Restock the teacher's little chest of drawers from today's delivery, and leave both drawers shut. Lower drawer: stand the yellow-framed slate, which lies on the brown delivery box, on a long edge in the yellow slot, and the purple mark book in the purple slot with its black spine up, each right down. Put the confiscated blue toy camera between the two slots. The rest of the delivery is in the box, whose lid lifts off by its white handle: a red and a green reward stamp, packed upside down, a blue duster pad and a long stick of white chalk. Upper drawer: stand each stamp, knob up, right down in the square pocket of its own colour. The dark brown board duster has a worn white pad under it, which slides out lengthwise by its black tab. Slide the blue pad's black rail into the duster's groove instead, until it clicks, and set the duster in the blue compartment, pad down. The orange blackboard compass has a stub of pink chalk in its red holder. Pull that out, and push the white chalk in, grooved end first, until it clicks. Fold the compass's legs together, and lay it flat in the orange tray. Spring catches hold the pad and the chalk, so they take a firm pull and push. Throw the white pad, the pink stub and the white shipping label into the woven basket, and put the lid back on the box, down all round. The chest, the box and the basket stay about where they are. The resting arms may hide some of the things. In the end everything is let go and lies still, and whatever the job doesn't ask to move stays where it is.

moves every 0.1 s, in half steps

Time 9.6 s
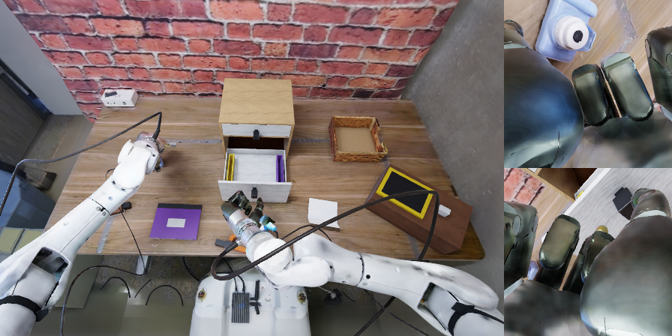C559 R498674327536561571593478471041e593629255 L408694377471596495479499598074e398620261

L496522529502470486500
L495520526504472487500
L498512517502482491500
L499512510501490496500
L496514507500494497500
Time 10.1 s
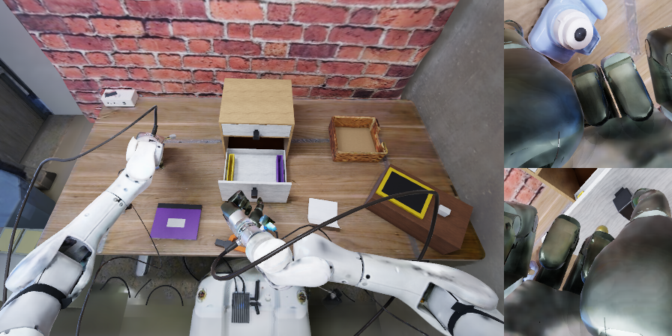C559 R498674327536561571593478471041e593629255 L407699381479598492462500593074e406623267

L496516504500494497500
L497510503
L499508501
L499510501
L497514500
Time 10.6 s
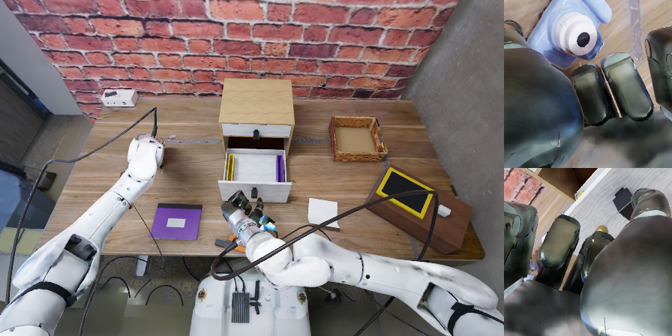C559 R498674327536561571593478471041e593629255 L406701382480598491460500592074e408623268

L499516499
L500512497
L501508496500500500460
L503506497500500500460
L501504499500502500460
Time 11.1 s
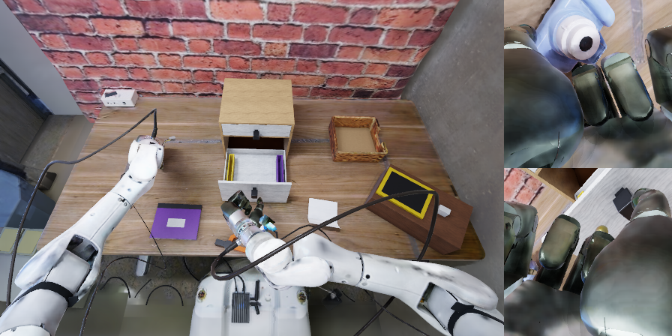C559 R498674327536561571593478471041e593629255 L405703382480598492460500592049e409623268

L501504499500502500460
L501504499499500499460
L500504497
L500504497
L500504497
L500504497
L500504497
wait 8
R498502496496506502500 L500486497
R498502493493512505500 L501470499
R495504482485526511500 L511442500501508501490
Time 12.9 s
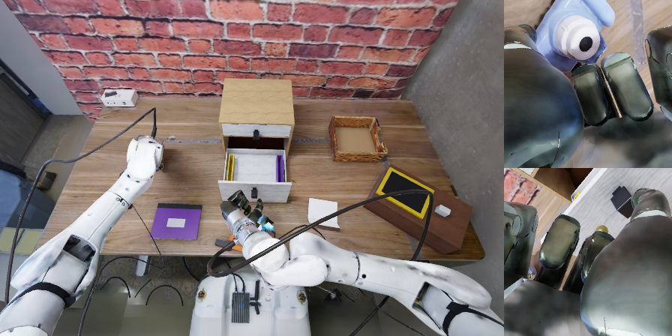C559 R498674326540564566591478465041e590630255 L406700380481598490461502592049e407623267

R496508475477536517500 L521420503503514500490
R497508473471538522500 L554434498504534498490
R507508477467538527500 L583458489504550498490
R516504479466536531500 L600472477503556500490
R525502482467534533500 L602472474503556500490
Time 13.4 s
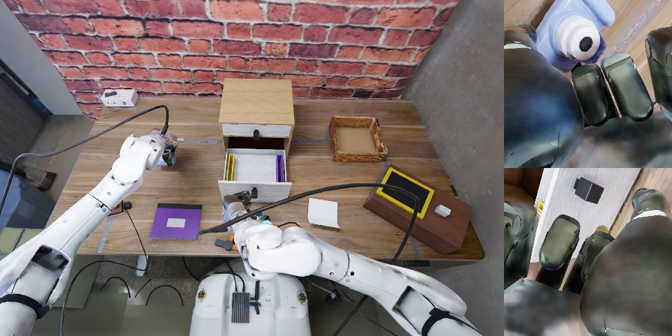C559 R499676319539587531581484443041e584636252 L425690376481598497496502600049e397619262

R535500486469534534500 L607472476503558500490
R543500488469536534500 L609472475504558501490
R553498492470536532500 L615470475504556501490
R558496493470538532500 L621468475503556500490
R566494493472538534500e565474465 L623470475503556500490
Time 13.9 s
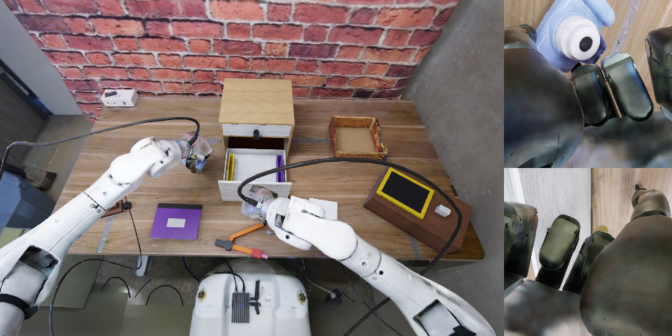C559 R510677315514599495565487425042e593635243 L454686368482598507546502589049e395616262

R572494493472538534500e575464460 L625470476504554501490
R585496493477536534500 L628476479504552501490
R589498492482536538500 L629480480503550500490
R597504486487536537500 L629484483504546498490
R598508484494534536500 L630488486506542500490
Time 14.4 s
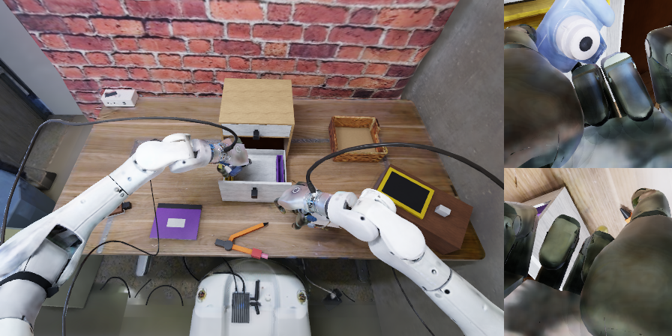C559 R529676312476595479544491411042e611625224 L486683361487598516579501561049e404614272

R597514477503532532500 L616498489503532500490
R597520475506532529500e535448367 L604502493503526500490
R595528470510534531500e509466357 L562534500503514500490
R596534469514538529500 L531560501501506501490
R591542466517540526500 L504570504
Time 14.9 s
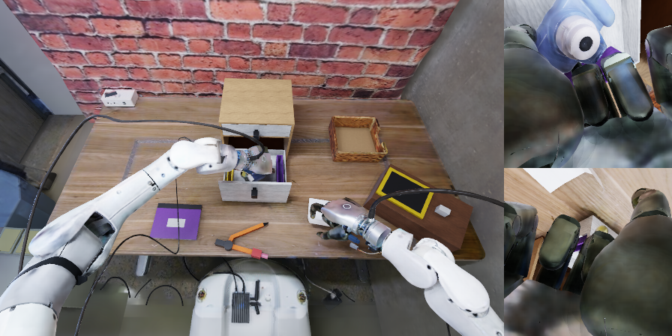C559 R550680308446584501516512402042e614618191 L503692359490598518588501547049e416615278

R585542467519542523500 L504560501
R565538470516538518500 L502540504
R550534472510532512500 L500526503
R530520485506520508500 L502508504
R518516489503512506500 L503498506
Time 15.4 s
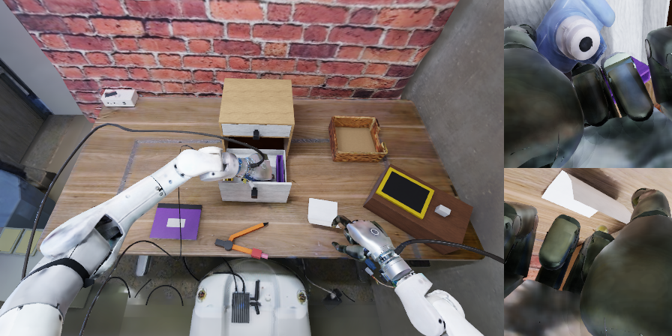C559 R563687303439575526488524404042e604620171 L503700358490598518588501548049e419618277

R508506497503506503500 L502498504
R501504496 L502498504
L502498504
L500498503
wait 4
R496512529500504500500
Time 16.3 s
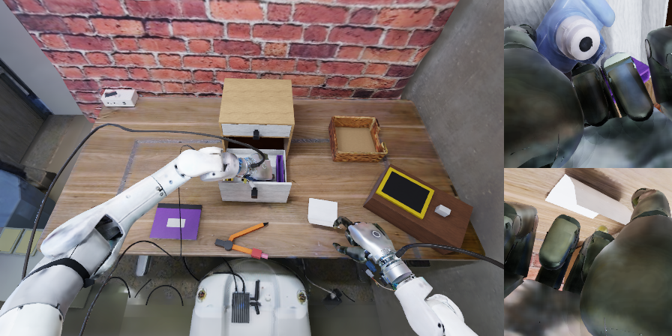C559 R564688303439574528485524404042e603621171 L503700359489598518588501548049e419618277

R491522554500508500500
R491514546
R486514536 L501500501500500500505
R486524533500504500500
R486522525 L501500501499500499515
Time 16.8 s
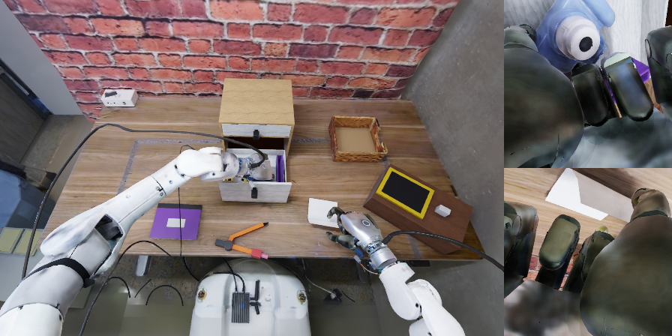C559 R561693312441574531481525405042e601628178 L503700359489598518588501548050e419617277

R485514513 L501500501499500499515
R492508509 L500470500500500500507
R495508506 L500438500
R496506504 L502438504
R497504506 L499438507
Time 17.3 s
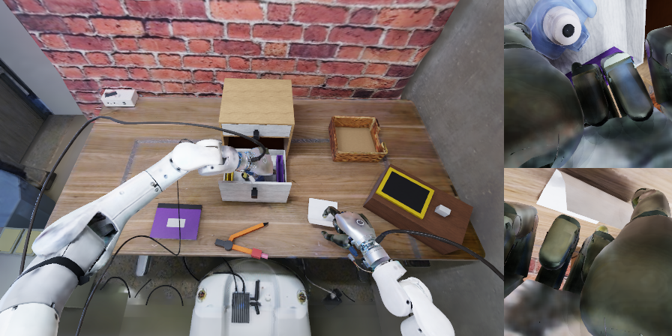C559 R559696314440574531481524405042e600630180 L503691358490598518588501548057e417615278

R497502506 L499432501
R499502504 L500440506
R500500503500500500460 L499468507
R503500503500500500460 L497492503
R503500503500500500488
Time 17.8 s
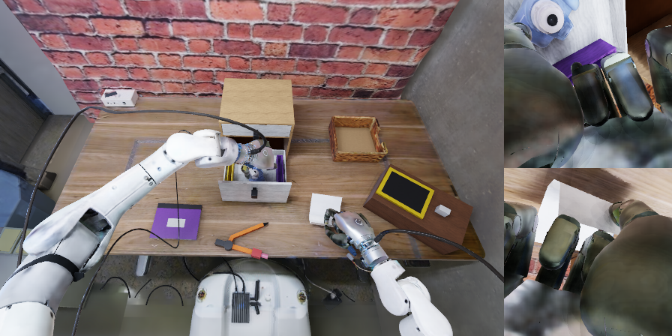C559 R558696314440574531481524405000e600631180 L503682359490598518588500548057e415613279

hold
hold
hold
R500472500
R500448500
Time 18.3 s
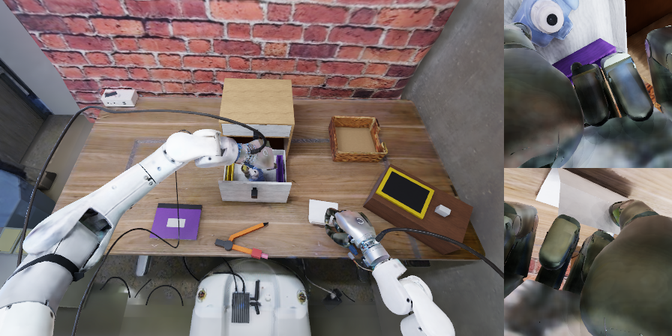C559 R558693314440574530481524405000e600630180 L503682359490598518588500547057e415613279

R501454501
R503464500
R500468497
R500466500
R500474500
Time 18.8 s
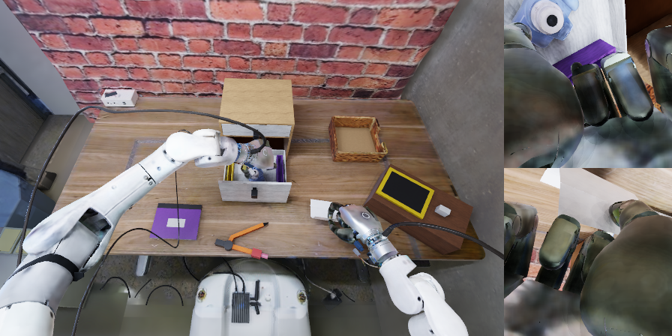C559 R558684315440574531481524405000e601628178 L503682359490598518588500548058e415613279

R501480499
R500482497
R500484497
R500486500
R500486500
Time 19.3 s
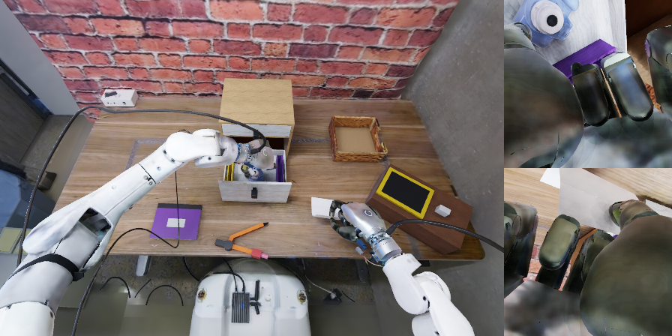C559 R558680315440574531481524405000e602627177 L503682359490598518588500548058e415613279

R501488499
R501492499
hold
hold
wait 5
R509496514501498499500 L486498503503492500500
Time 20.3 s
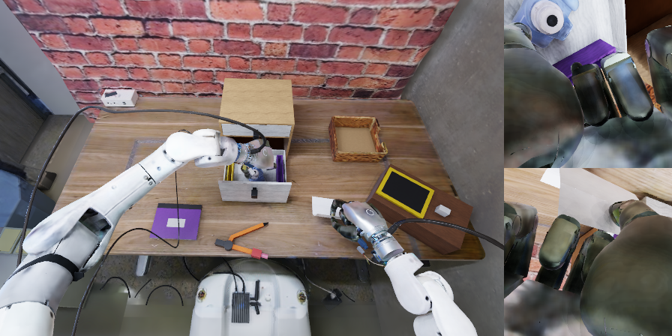C559 R559678315440574531482524405000e602627179 L503682359489598519587500548058e414613278

R521492530503498497500 L471498506504484501500
R545482569507498493500 L445500507504466501500
R564474596508498491500 L428500507503452503500
R576468616509500490500 L418502504497446503500
R579468621509502490500 L422502499492444500500
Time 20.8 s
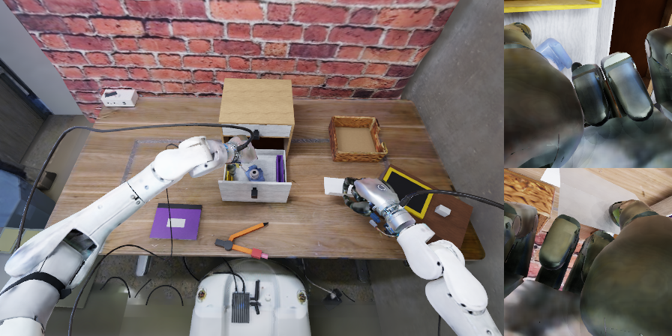C559 R572674334445576534484530406000e608628194 L485681363480597514563502577058e407618270

R575472623509504490500 L418502495484444496505
R572474623509504490500 L415504492483446492505
R570480621509504490500 L407504477482446487506
R573484624509504490500 L403504458479448481500
R571498624511504491500 L398506434479452478505
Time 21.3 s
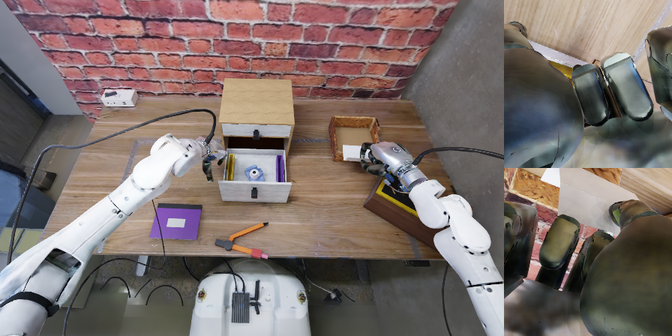C559 R591669364453578542484539409000e610628219 L462681356490599488522514597065e399621260

R569506623512504490500 L395506423480456474500
R554522609509500490500 L394512411483468474506
R543534599507496490500 L388514409489476476505
R526540581505494494500 L388516409494486483505
R517544567504494496500 L390522407495496490500
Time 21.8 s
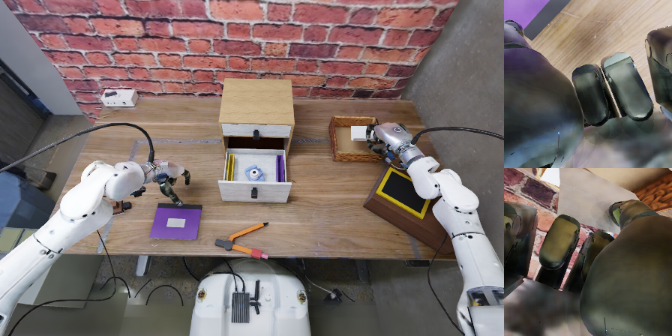C559 R603677388459578547490547413000e604624245 L437683335516596477504522597072e380615237

R508534545 L407522421496504496500
R503522530500498497500 L422522434496508502500
R499506516 L449518456499506501500
R497502506 L465514470e499510466
R496500502 L485510484e506528478
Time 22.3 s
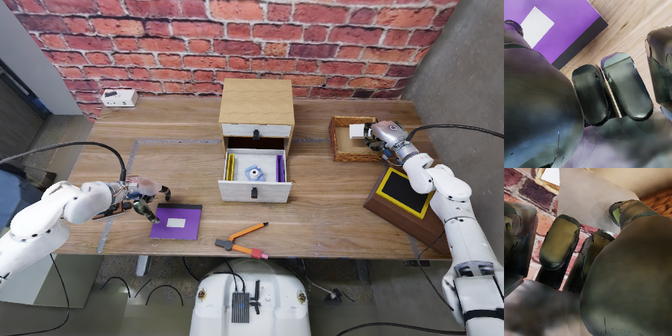C559 R604680393460579547492548413000e600621256 L423686324515596476509523597073e373604224

R496500502 L498506493
R496500502
R494500500
R496500502 L501504499
hold
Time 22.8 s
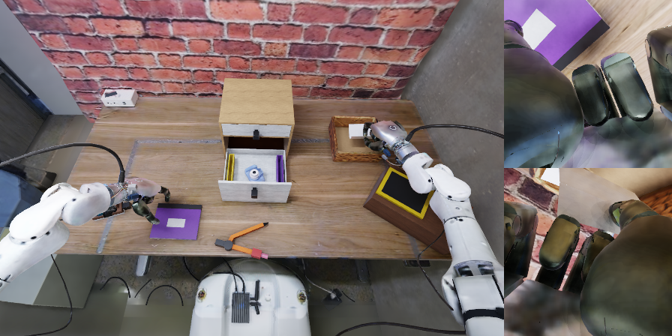C559 R603680393460579547492548413000e600621256 L423686324516596476509523597073e373606223

hold
hold
hold
R500500500500500500540
R500500500500500500540
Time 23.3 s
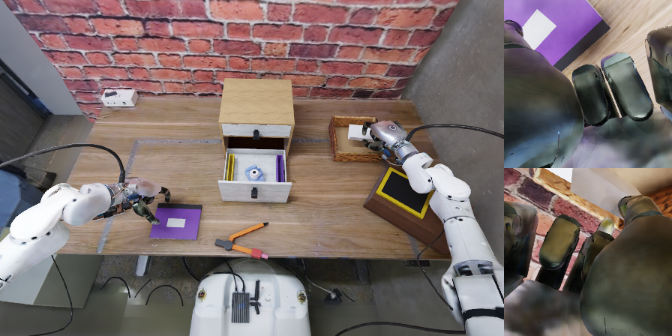C559 R603680393459579547492548413025e600621256 L423686323516596475509523597073e373606223

R500500500500500500522
hold
hold
hold
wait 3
R508494485494502500500
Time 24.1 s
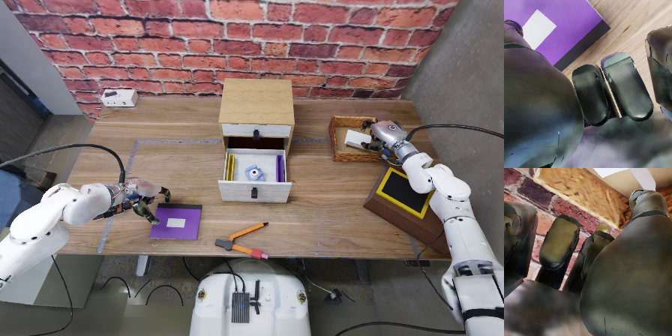C559 R603680393459579546492547412037e601621255 L423686323516596475509523597073e373606223

R517490472489504500500
R539480446479510500500
R550474424467514500500
R558466410462520497513
R561464404460524496513
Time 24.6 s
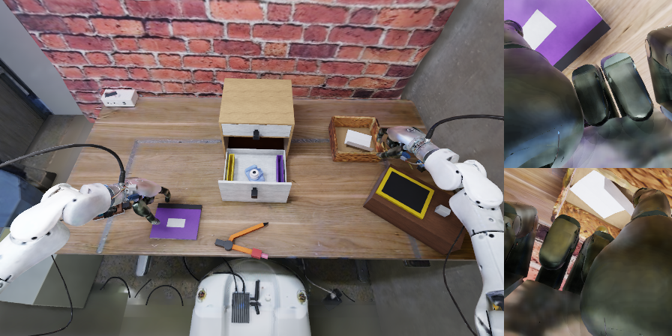C559 R614676375464589528480521404045e610620241 L423686323516596475509523597073e373606223

R559462394457526496517
R562462388455530496512
R559460388457532496516
R555460390460532496512
R545468406466528496509e526454480
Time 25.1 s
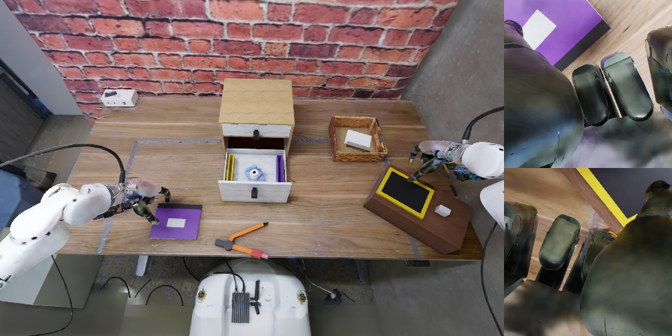C559 R629668347470595500454485412070e618612231 L423686323516596475509523597073e373606223

R538472423474524495505e522456488
R525484447481516497500
R513494465489510498500
R506496484496504499500
R503498494
